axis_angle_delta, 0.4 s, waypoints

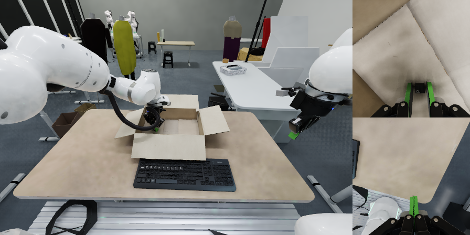R 314 -474 214, 0 0 -100, 34 -94 0, 0. L 548 98 27, 0 0 -100, -50 -87 0, 25. Camera -53 -23 574, 79 -1 -61, 0 -100 2

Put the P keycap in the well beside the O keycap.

right position: 0.0 0.0 0.0; rotation: 0.87 -0.20 0.46 0.1; gripper: 0.0
left position: 0.0 0.0 0.0; gripper: 0.0
